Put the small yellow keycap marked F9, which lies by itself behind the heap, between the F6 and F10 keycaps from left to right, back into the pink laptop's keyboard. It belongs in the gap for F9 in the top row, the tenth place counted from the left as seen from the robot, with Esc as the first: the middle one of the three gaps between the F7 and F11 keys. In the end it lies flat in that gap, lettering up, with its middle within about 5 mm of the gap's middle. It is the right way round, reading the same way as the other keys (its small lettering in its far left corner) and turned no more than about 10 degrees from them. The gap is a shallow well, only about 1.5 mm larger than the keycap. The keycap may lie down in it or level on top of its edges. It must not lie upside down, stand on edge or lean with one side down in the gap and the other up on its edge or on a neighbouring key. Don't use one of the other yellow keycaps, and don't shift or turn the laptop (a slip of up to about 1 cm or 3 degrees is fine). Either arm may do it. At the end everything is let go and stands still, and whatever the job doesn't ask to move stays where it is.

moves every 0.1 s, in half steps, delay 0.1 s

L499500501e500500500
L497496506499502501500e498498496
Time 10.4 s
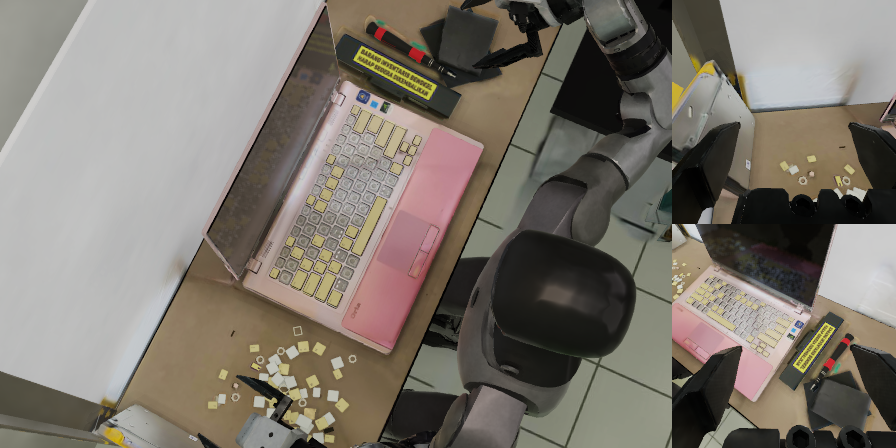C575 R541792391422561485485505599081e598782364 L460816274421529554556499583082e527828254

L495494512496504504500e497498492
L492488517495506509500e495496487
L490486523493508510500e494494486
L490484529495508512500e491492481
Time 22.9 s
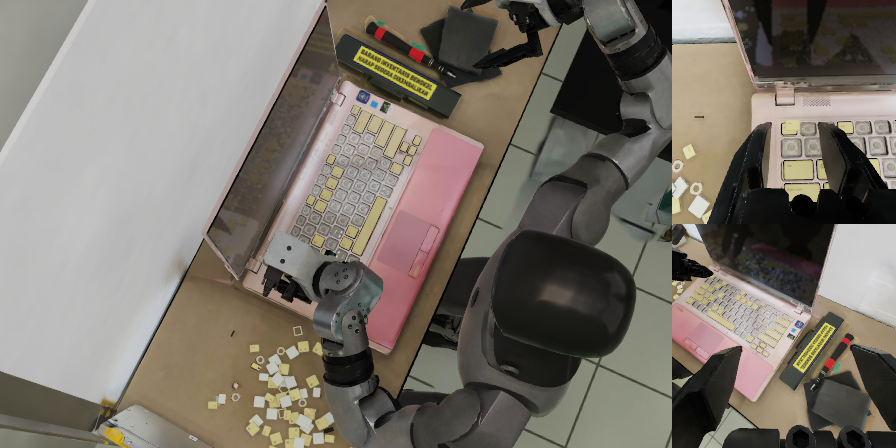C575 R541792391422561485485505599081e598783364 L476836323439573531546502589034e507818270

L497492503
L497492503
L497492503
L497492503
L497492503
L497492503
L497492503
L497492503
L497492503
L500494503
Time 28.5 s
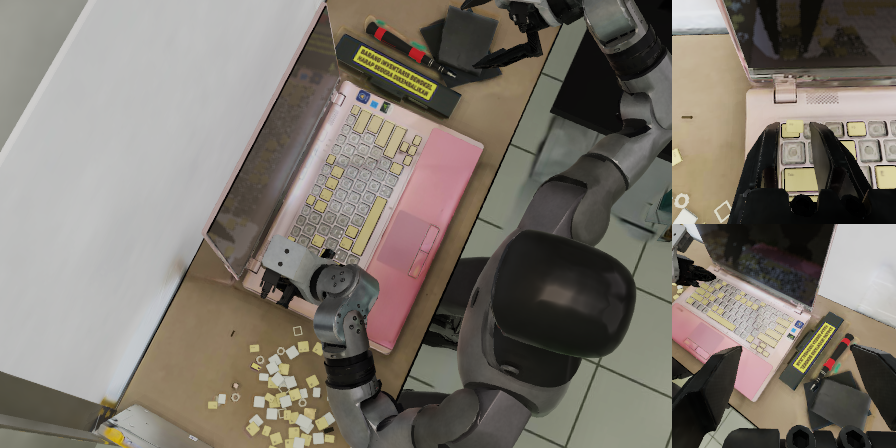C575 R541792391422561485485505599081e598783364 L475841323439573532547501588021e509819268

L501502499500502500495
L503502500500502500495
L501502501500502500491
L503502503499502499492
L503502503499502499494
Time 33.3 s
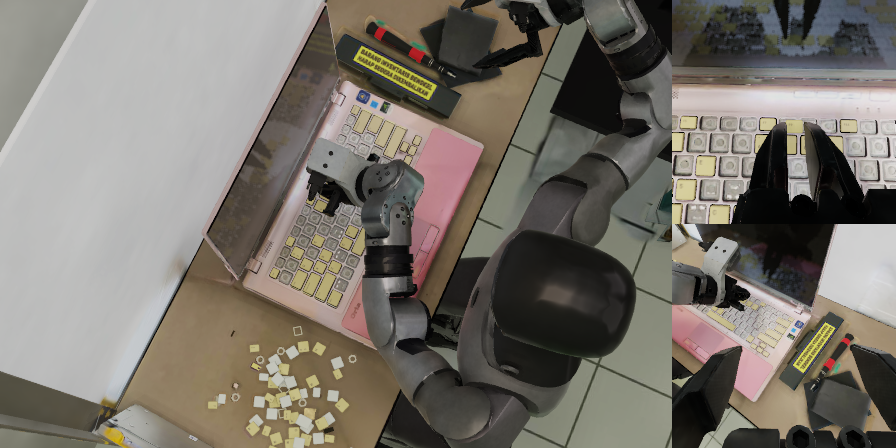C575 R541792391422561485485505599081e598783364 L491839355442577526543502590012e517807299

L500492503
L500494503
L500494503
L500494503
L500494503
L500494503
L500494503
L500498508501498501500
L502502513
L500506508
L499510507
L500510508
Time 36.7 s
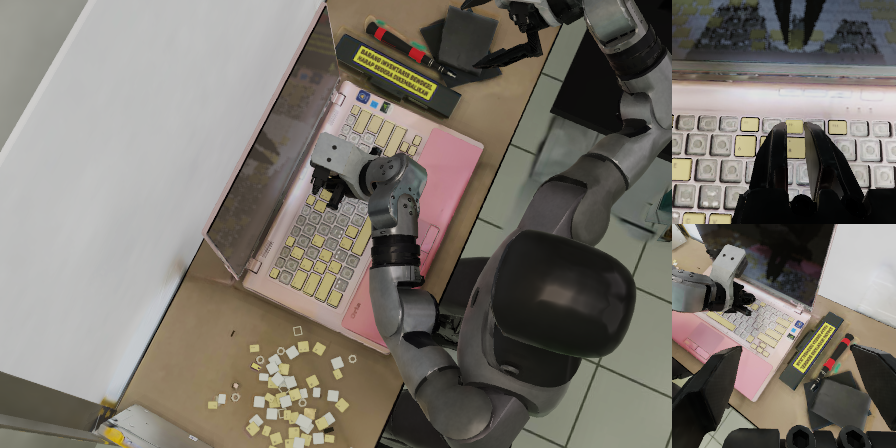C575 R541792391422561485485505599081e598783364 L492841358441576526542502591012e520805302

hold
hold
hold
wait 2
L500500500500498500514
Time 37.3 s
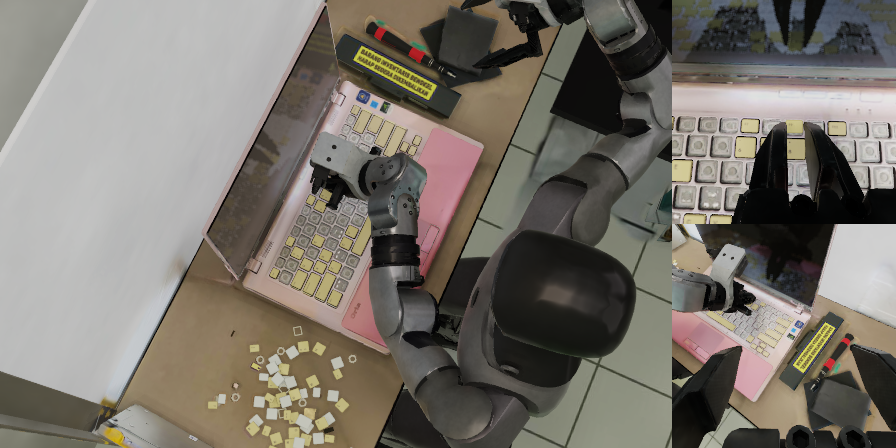C575 R541792391422561485485505599081e598783364 L492841358441576526542502591012e520805302

L500500500500498500507
hold
hold
hold
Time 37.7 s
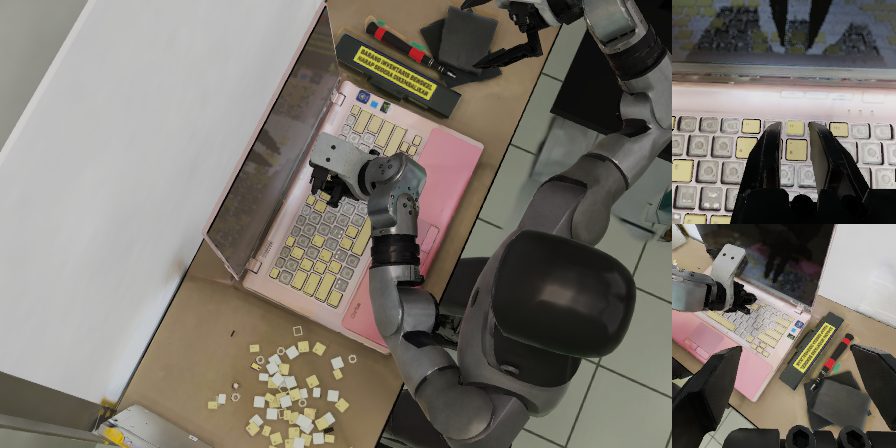C575 R541792391422561485485505599081e598783364 L492841358440576525541502591019e520805302

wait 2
L500492500
L501484499
L504472498500502500506
L506464497501500499506
L507464495501500499508
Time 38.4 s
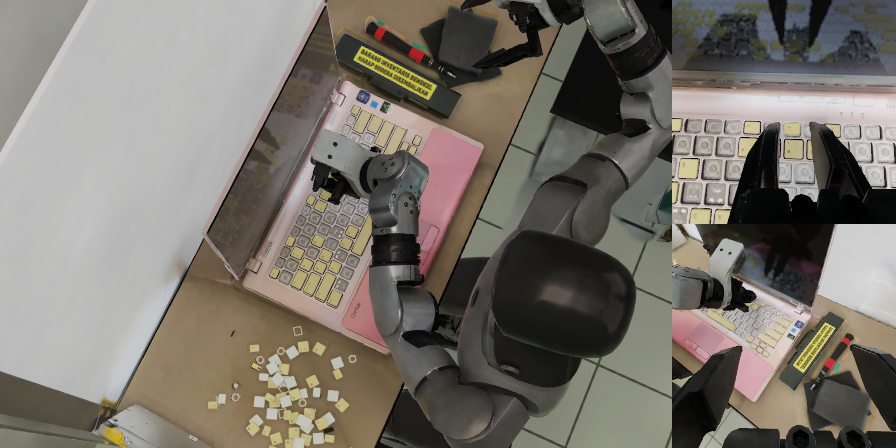C575 R541792391422561485485505599081e598783364 L492837358439575526541502591023e519804302

L510466495500500497505
L510474495
L508480497
L507490498
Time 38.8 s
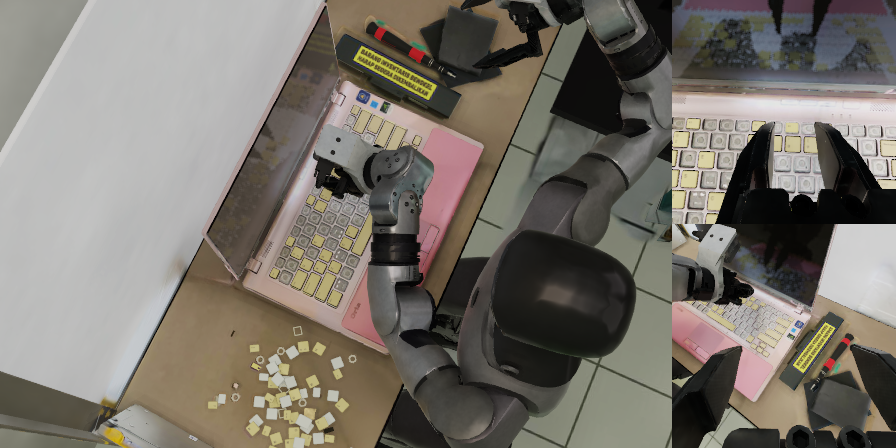C575 R541792391422561485485506599081e598783364 L493832358439575526541502591029e519803302

L504496498
L504500498
hold
hold
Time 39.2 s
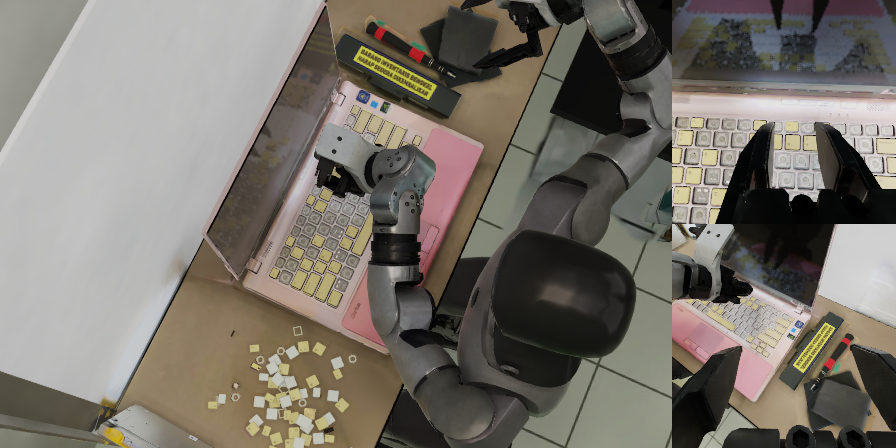C575 R541792391422561485485506599081e598783364 L493831357439575526541502591029e518803302

hold
L501504499
hold
hold
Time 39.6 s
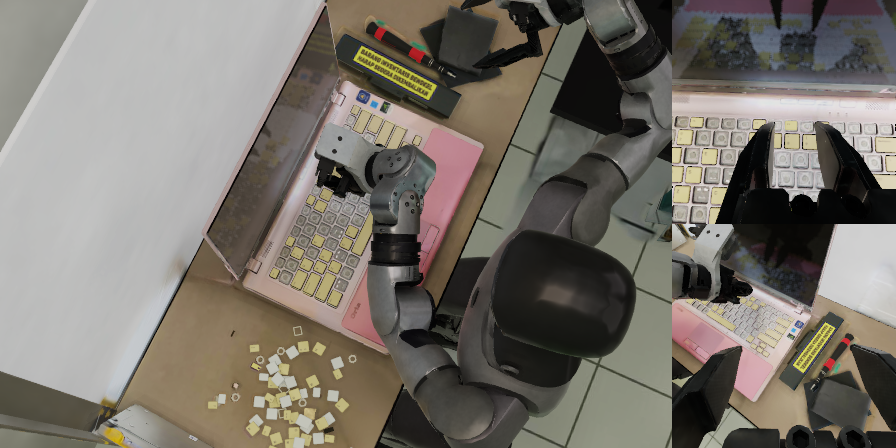C575 R541792391422561485485506599081e598783364 L494830357440575526541502591029e518803302

hold
hold
hold
hold
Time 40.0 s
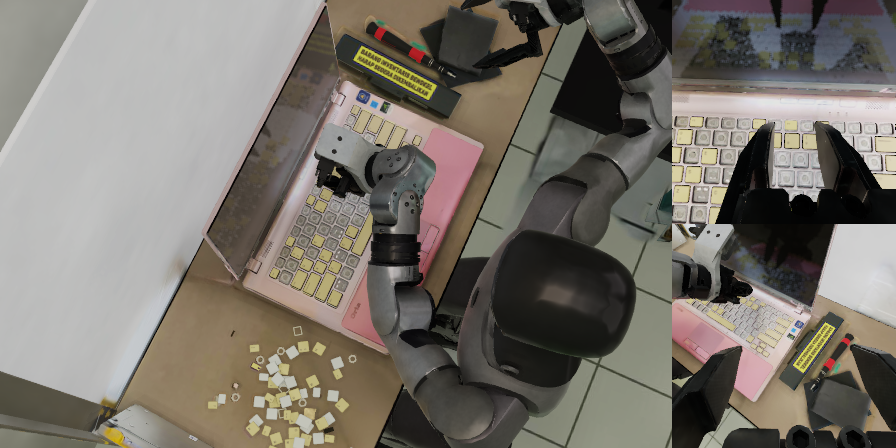C575 R541792391422561485485506599081e598783364 L494830357440576526541502591029e518803302

hold
hold
hold
hold
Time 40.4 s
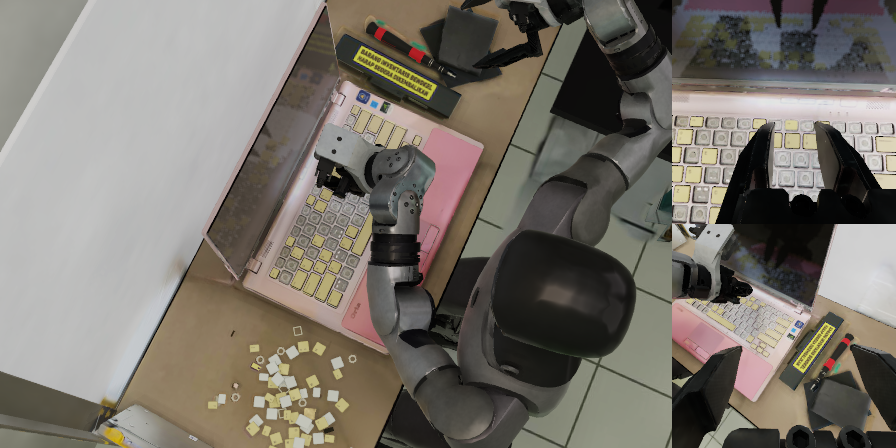C575 R541792391422561485485506599081e598783364 L494831357440576526541502591029e518803302

hold
hold
hold
hold
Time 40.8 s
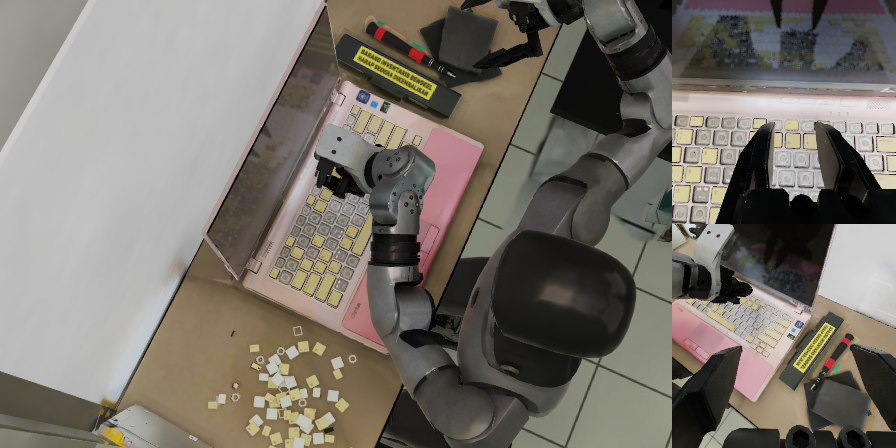C575 R541792391422561485485506599081e598783364 L494831357440576526541502591029e518803302

done
